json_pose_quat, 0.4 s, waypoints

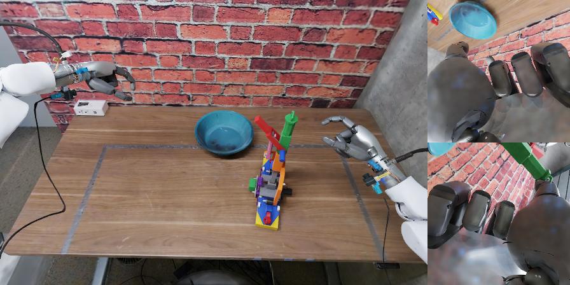R 561 -298 347, 20 98 8, -98 20 1, 50, tips -25 -126 250, -22 -187 251, -3 -137 150, 18 -140 143, 34 -151 127. L 684 281 380, 2 -55 -84, 100 5 -1, 37, tips -47 142 238, -46 187 238, -19 146 142, 0 150 131, 19 159 122. Camera 41 8 890, 66 1 -75, 2 -100 0
{"right": {"position": [0.561, -0.298, 0.347], "rotation": [0.569, -0.426, 0.528, 0.465], "gripper": 0.050, "thumb": [-0.025, -0.126, 0.250], "index": [-0.022, -0.187, 0.251], "middle": [-0.003, -0.137, 0.150], "ring": [0.018, -0.140, 0.143], "little": [0.034, -0.151, 0.127]}, "left": {"position": [0.684, 0.281, 0.380], "rotation": [0.206, 0.660, 0.695, -0.200], "gripper": 0.037, "thumb": [-0.047, 0.142, 0.238], "index": [-0.046, 0.187, 0.238], "middle": [-0.019, 0.146, 0.142], "ring": [0.000, 0.150, 0.131], "little": [0.019, 0.159, 0.122]}}

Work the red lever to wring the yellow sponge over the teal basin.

{"right": {"position": [0.567, -0.322, 0.346], "rotation": [0.573, -0.426, 0.525, 0.462], "gripper": 0.052, "index": [-0.022, -0.186, 0.251]}, "left": {"position": [0.684, 0.280, 0.380], "rotation": [0.205, 0.660, 0.695, -0.200], "gripper": 0.040, "thumb": [-0.047, 0.143, 0.238]}}
